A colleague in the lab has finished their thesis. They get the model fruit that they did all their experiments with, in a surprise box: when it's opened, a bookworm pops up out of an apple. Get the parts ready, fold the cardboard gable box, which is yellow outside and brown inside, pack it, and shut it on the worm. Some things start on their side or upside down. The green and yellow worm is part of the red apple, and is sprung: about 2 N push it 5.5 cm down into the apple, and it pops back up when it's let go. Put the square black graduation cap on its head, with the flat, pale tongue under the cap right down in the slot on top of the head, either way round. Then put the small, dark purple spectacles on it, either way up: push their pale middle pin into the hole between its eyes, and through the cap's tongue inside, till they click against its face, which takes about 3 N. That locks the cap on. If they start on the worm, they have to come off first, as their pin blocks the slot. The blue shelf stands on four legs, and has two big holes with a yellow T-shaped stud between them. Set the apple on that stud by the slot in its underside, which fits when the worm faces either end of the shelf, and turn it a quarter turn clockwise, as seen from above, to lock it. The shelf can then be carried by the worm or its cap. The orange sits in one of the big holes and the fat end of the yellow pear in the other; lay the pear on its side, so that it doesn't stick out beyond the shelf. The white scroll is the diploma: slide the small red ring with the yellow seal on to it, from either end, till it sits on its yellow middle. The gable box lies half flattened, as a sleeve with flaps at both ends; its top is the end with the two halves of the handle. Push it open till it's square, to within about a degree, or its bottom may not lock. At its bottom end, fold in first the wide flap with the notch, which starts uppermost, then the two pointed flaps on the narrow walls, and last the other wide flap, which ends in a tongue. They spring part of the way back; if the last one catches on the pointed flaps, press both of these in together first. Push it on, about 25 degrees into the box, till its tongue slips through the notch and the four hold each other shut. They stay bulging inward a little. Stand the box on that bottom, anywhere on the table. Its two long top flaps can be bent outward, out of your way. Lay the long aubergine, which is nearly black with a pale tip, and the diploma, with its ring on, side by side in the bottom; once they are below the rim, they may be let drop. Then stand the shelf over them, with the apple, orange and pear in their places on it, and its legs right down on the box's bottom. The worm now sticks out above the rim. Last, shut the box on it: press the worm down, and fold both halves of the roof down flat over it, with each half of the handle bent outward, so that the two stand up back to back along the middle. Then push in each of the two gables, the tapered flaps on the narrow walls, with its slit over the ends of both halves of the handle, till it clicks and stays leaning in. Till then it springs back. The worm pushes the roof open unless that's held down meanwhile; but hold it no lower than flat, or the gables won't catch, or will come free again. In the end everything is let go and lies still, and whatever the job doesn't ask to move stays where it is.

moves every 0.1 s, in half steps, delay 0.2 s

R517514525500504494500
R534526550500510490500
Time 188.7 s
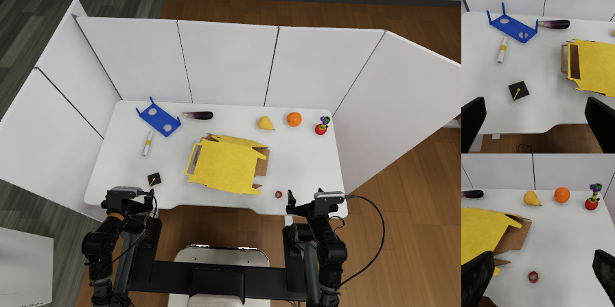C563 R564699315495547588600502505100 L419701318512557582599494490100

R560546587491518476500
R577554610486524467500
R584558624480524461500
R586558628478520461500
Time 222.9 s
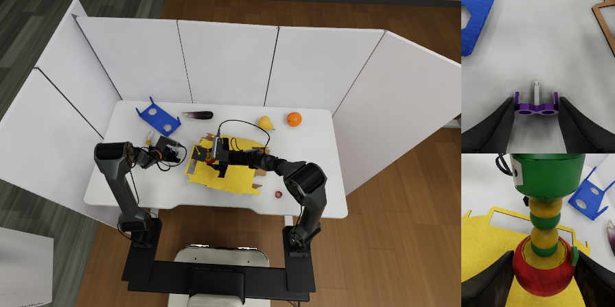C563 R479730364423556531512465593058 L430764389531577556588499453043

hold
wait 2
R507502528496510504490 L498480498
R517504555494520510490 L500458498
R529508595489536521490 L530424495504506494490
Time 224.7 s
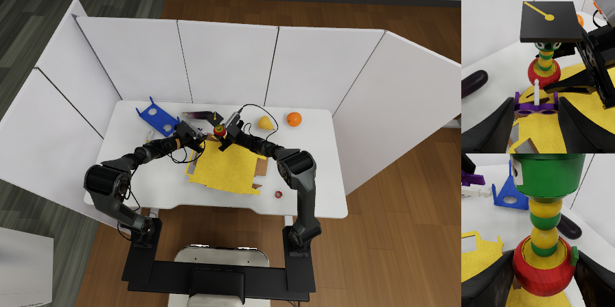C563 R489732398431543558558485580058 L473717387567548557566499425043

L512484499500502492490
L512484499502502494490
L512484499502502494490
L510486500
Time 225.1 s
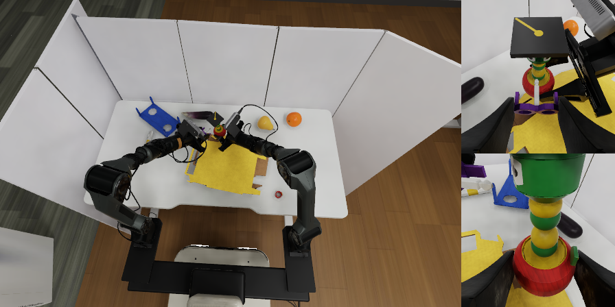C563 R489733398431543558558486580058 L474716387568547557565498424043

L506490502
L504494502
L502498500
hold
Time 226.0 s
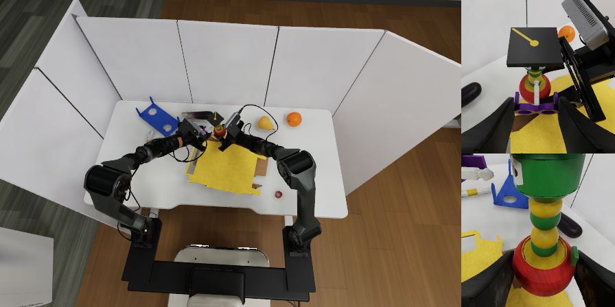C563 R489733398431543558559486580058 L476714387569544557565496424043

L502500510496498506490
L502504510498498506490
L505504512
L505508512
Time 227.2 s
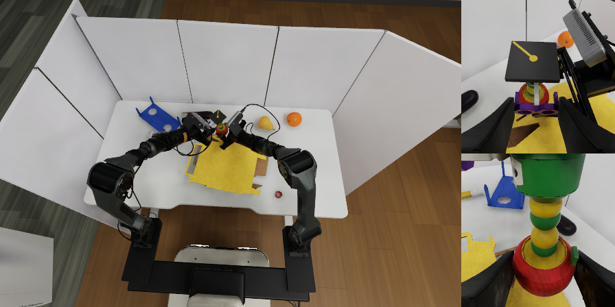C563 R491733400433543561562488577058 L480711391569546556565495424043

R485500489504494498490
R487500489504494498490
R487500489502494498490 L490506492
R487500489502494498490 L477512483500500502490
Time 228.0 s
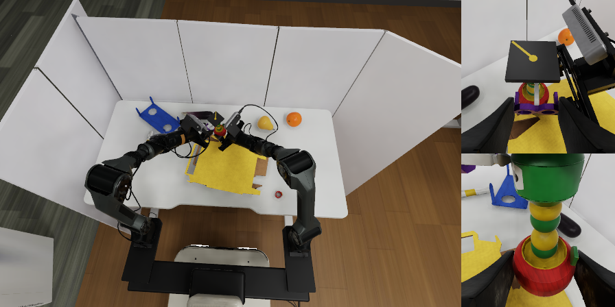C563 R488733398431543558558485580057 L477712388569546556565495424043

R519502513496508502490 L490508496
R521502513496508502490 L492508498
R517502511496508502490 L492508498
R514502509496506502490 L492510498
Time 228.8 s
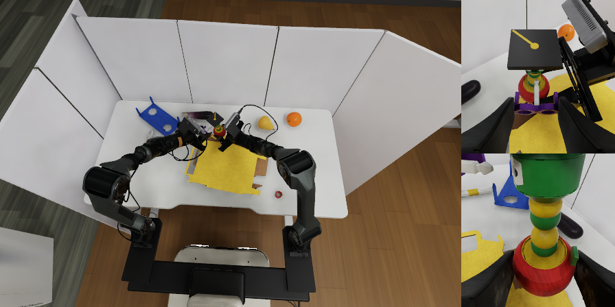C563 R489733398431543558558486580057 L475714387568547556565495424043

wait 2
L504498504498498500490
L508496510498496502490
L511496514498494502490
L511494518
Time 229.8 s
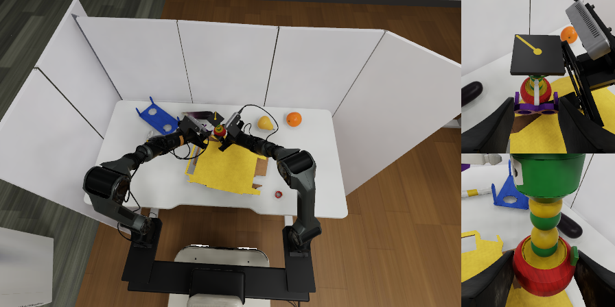C563 R489733398431543558559486580057 L476712389567547558567495426043

L515504517
L515504515
L515502517
L515500517
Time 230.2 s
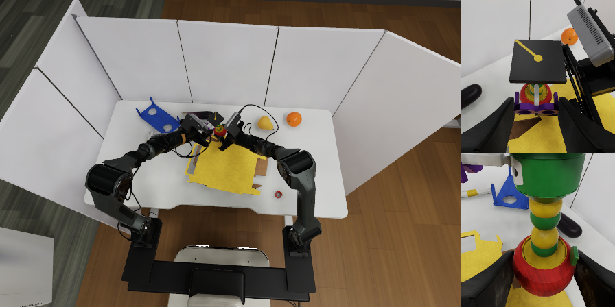C563 R489733399431543559559486580057 L478712390567547557567495426043

L515500517
L511502514
L507502512
L504502508
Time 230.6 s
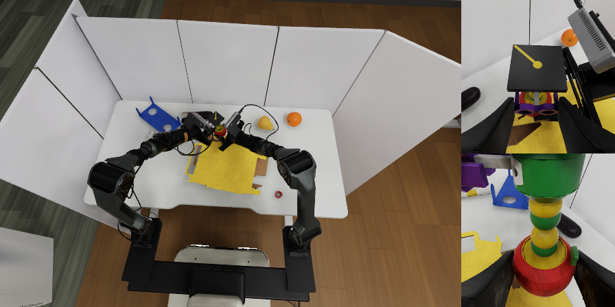C563 R489733399431543559559486580057 L480712392567547557567494426043

L502502508
L502502508
L502502508
L502502506
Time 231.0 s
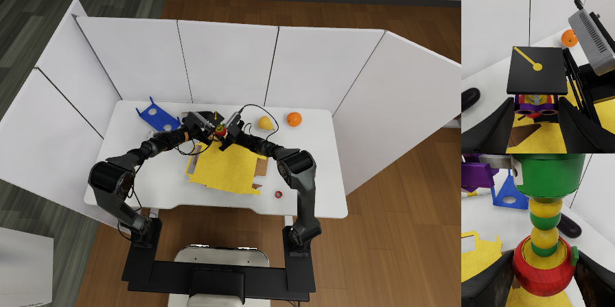C563 R489733399431543559559486580057 L480712392567547557567495426043

L500504504
L498504502
hold
hold
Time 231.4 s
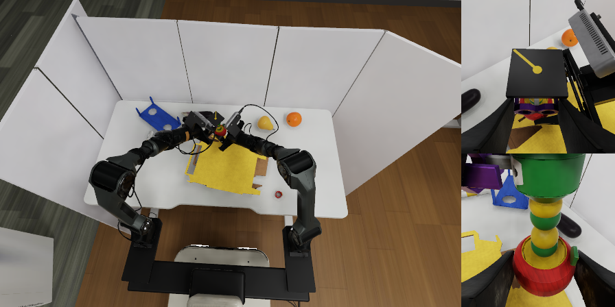C563 R489733399431543559559486579057 L481712393567548557567495426043

L498502502500500502514
L498502502500500502514
L498500500500500500509
hold
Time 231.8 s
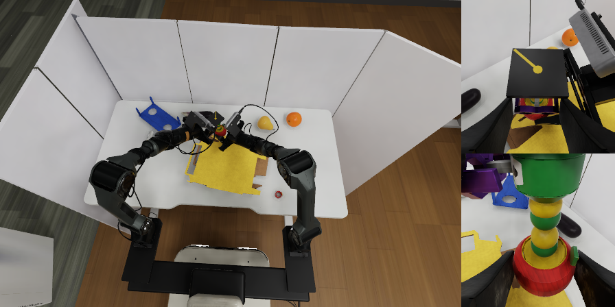C563 R489733399431543559559486579057 L481712393566548558567496426055

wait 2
L491502486
L481504477
L477512471
L475516471502498500500
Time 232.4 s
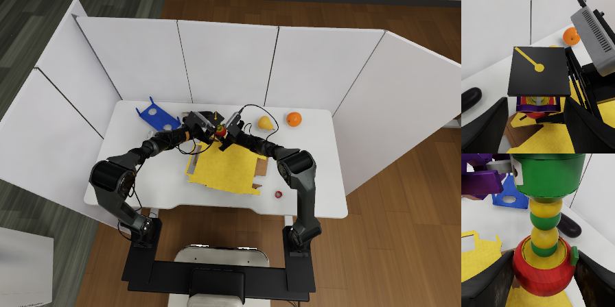C563 R489733399431543559559486579057 L480713392566549557567496426055

L483510481502498500460
L491502488502498498460
L496496494500498496460
L498494496500500496479
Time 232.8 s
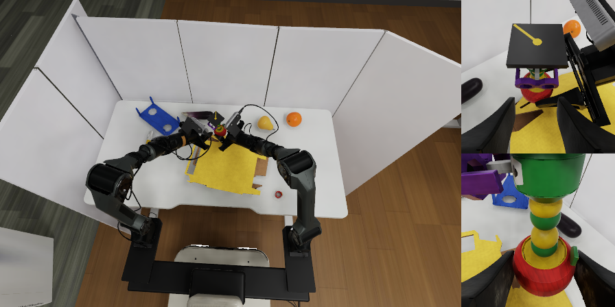C563 R489733399431543559559486579057 L477716389565549558567497426021

L498494496
L498494496
L500496494
L500500496
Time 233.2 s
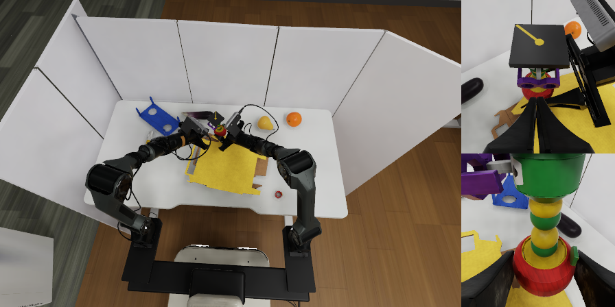C563 R489733399431543559559486579057 L476715389566548558568496427000

hold
hold
hold
hold
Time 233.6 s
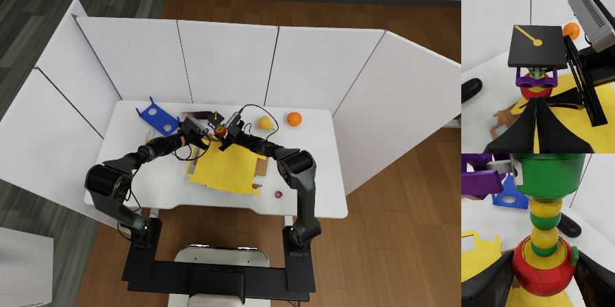C563 R489733399431543559559486579057 L476715388566548558568495427000

L504498504
L508498508
L510498510
L513496513
L515498517
L515500515
L515500515
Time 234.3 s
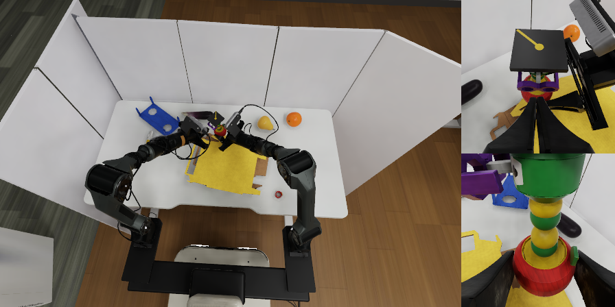C563 R489733399431543559559486579057 L477714389566547558568495427000

L515502517
L513502515
L513502515
L515502517
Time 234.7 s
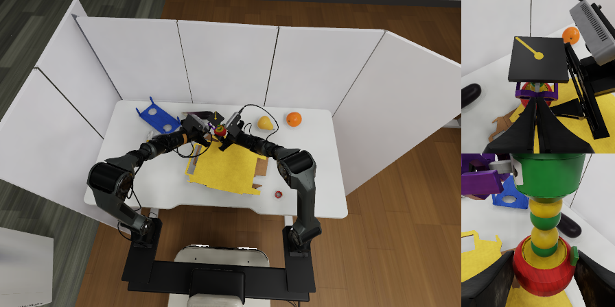C563 R489733399431543559559486579057 L479714391567547558568495427000

L515502515
L515504515
R496498498 L515504517
R496498498 L513504517
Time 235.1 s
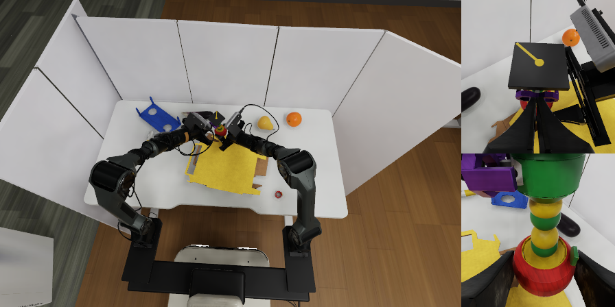C563 R490733399432543559560486579057 L481713392567547558567495426000

R494498496 L515502517
R494498494 L515500519
R496498496 L513502517
R494498496 L515502517
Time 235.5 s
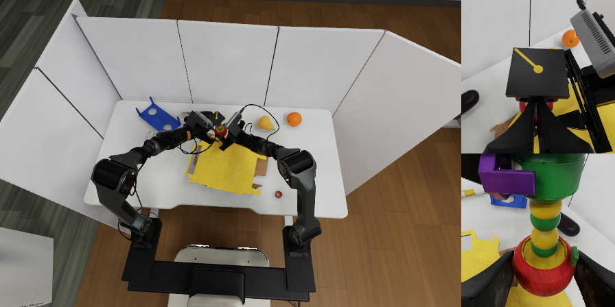C563 R490733399432543559560487579057 L482713394567547558567495426000

R494498494 L517500519
R492498494 L517498519
R492498494 L515496515
R490498492 L513494513
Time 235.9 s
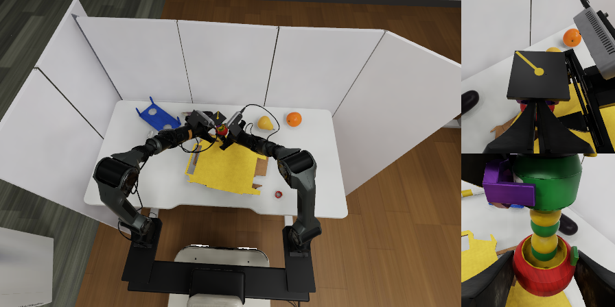C563 R491733400433543560562488578057 L483714395566548557568495426000

R488498491504494498490 L511494512
R488498491504494498490 L511494512
R488498491504494498490 L511494512
R488498491504494498490 L511494512
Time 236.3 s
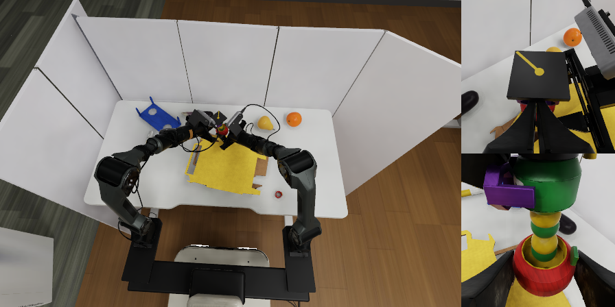C563 R491733400433543560562488578057 L484714396566549557568495426000

R488498491504494498490 L511494512
R488498491504494498490 L511494512
R502484492498510500490 L494494496
R516472491492524500490 L477496481
R538452490480542505490 L453504470509500512514
R564434497469558512490 L434512465515500521506
R586428508457570520490 L429526485524502543500
R598438507449572526490 L430532505531502561500
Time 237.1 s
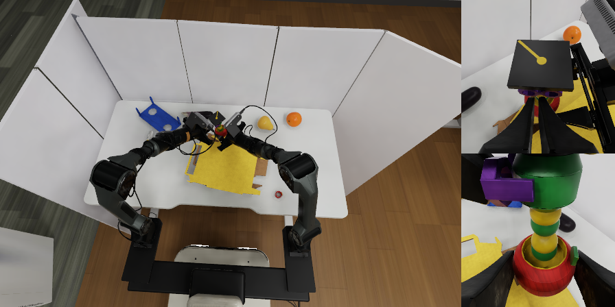C563 R492725397443547568574494567057 L477715390563550559567503425005

R598448505444566535490 L431536521534504574507
R594446506442562541490 L429538527532506581507
R588444504442554549490 L433540525524508581507
R586444502442546553490 L437538525520512583500
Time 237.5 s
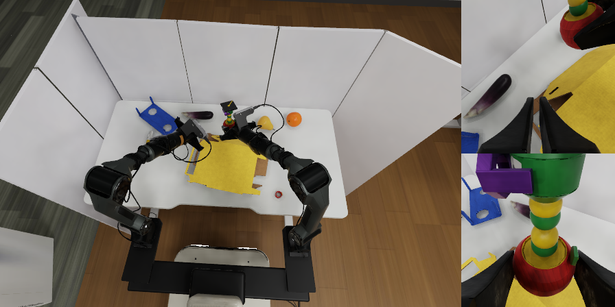C563 R502716396458557570590516541057 L467719392547559566557536427008

R578446496445538559490 L437538527516514583506
R574446494447534563490 L437536531512518586500
R568444493449528566490 L437536529504520586505
R566440491451524570490 L439538527498518586500
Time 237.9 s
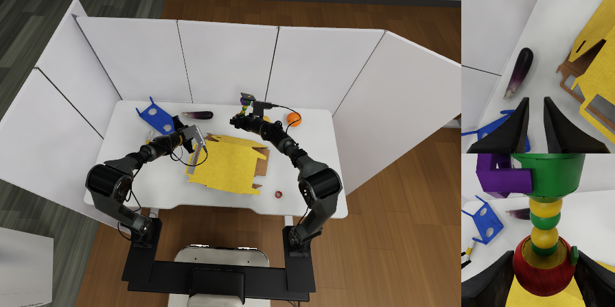C563 R513707397455564563586549512057 L456725396525567570529563428015

R562438491457518574490 L439540525492518584506
R558434489462514576490 L437540523488520585500
R548442490471508567490 L437538523482522583506
R538448490479504557490 L437536521478520581500
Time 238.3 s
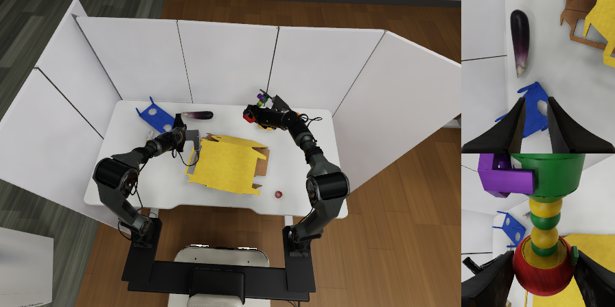C563 R523698396440558555563577487057 L446731400500575567489566426022

R524462493486502539490 L437536521472520579505
R514478493491500522490 L435538519466520578500
R510488496493500512490 L435538519460520576506
R508492496494500510490 L433538517455520574505
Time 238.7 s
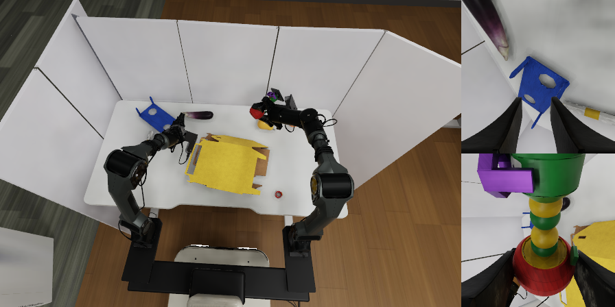C563 R527693396431548554545587480057 L437736404476577558454544423029

R508492496494500510490 L441530513459514560500
R508492498494500510490 L450524506462510548500
R508494498494500508490 L466514502475504529500
R504496498 L480508497487502517500
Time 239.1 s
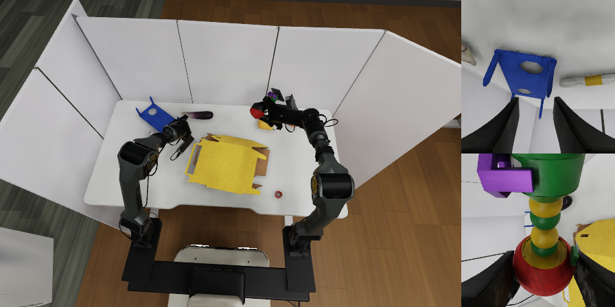C563 R528692396429547553543588480057 L429742408454577545436507424033

R502500500 L490504496492498508500
L494502496496498506500
L494502496496498506500
L494502496496498504500
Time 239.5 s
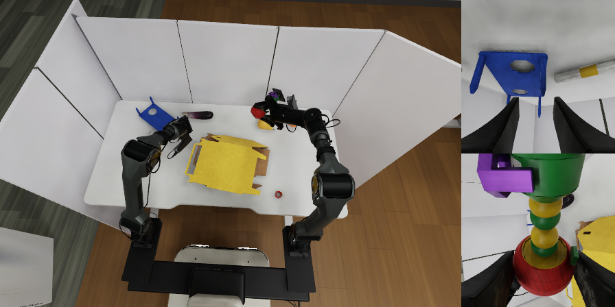C563 R528691396428546552541588478057 L428742408452576543435503424033

L494502498
hold
hold
hold
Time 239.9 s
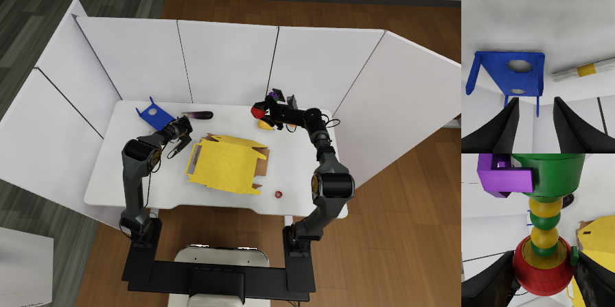C563 R528691396428546552541588478057 L427743407451576542435500424033

hold
L482530511
L463560524498500502500
L457572530
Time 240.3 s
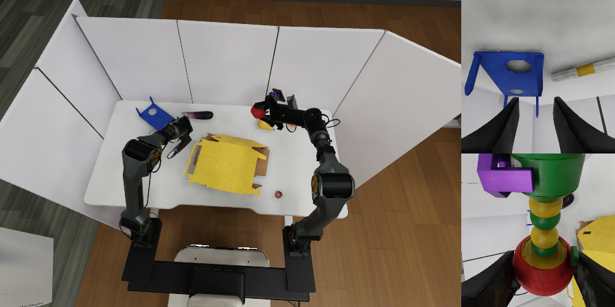C563 R528691396428546552541588478057 L426744407450576541436499423033

L463566532
L475550531
L483538531506502498500
L493522522506502498500
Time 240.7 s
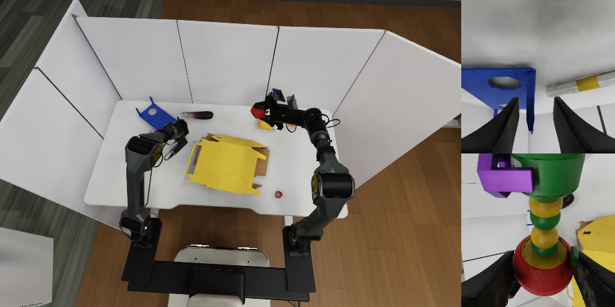C563 R528691396428546552541588478057 L419755410448577538437496423033

L499508514
L504500510
L504498510
L504498508
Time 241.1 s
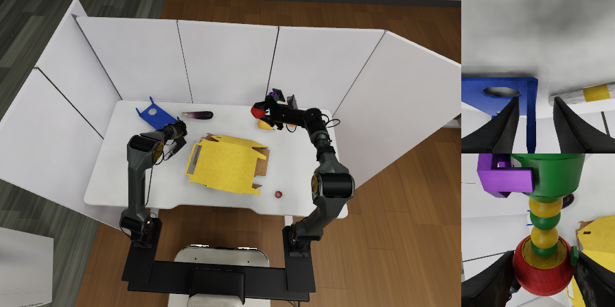C563 R528691396428546552541588478057 L417758412448576539437497422033

L504498508
L504500506
L502500504
hold
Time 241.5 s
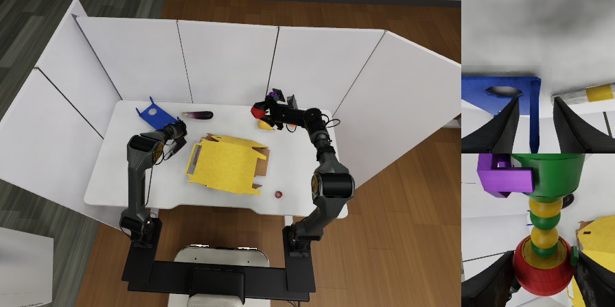C563 R528691396428546552541588478057 L418758413449576540436498423033

hold
hold
L498500500500500502466
L500500500500500500466
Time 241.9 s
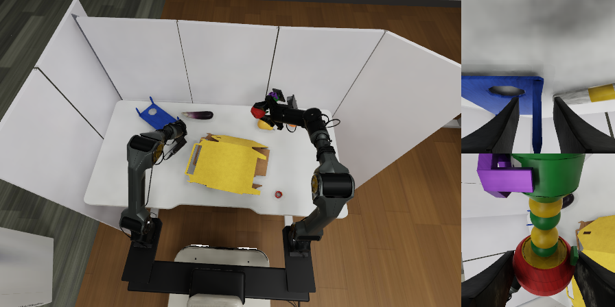C563 R528691396428546552541588478057 L418758413450576541436499423033

L500500500498500500481
L500500498498500500493
L500500498500500500493
L500500498500500500493
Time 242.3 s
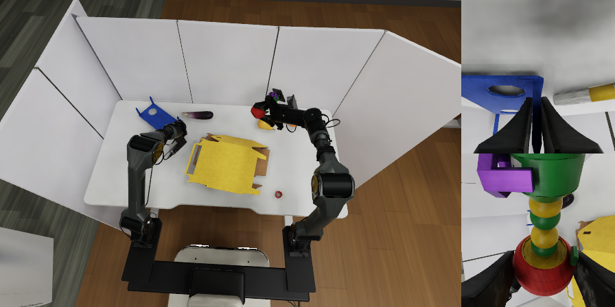C563 R528691396428546552541588478057 L418758413450576541436499423008

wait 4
R492502494 L500482498
R485504489 L500466498
R475508481 L502438496
R465510474 L502414494
R463506472 L511406487507484484493
R463504472 L521404483512472467493
R463504472 L533408478518462453493
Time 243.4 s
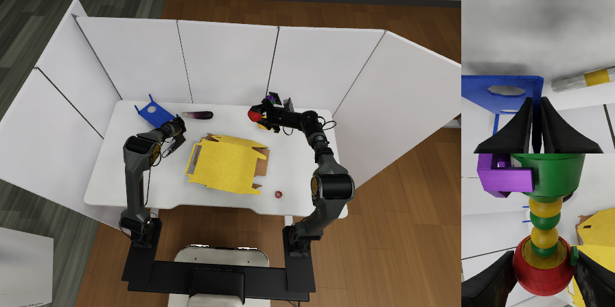C563 R523694392427547550541588476057 L418748412451577541436500423008

R463504472 L541412474518460447493
R465506472 L543414472517460443493
R465506472 L545414470515460441493
R471504475 L545414472515462439493
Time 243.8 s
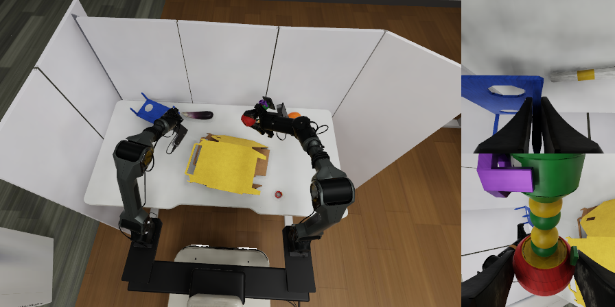C563 R517695388427547550541588477057 L425735408465585539456522413008

R477502481 L545414472513462439493
R487498489 L547412472513464437493
R496496494 L549410472511466437493
R500496496 L551410472509468436493
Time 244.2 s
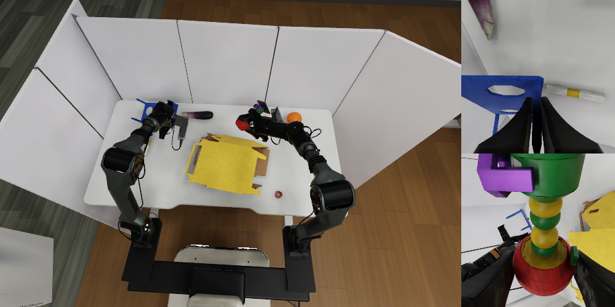C563 R512697385427547550541588477057 L431723403485591539485537408008

R502496496 L551408474509468434493
R502496496 L553406471507470434493
R502496496 L555402471507472432493
R500496496 L561404467505474432493
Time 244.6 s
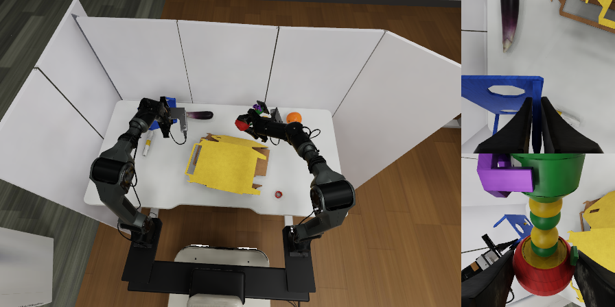C563 R512696384428547551541588477057 L438710398508591541515540410008

L562404465501476430493
L570412459497480428493
L574420452491484428493
L580430446487488429493
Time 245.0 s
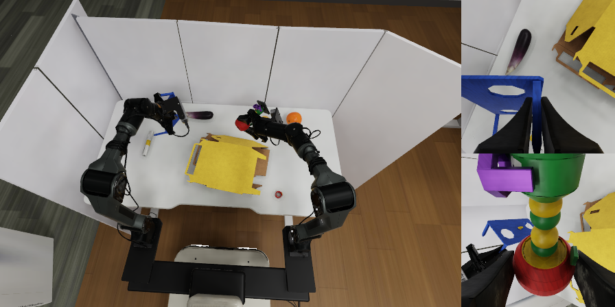C563 R512696384428547552541588478057 L448696393534582545541530414008

L583434442483492429493
L587444440477496431493
L589450440473498431493
L589456438467500434493
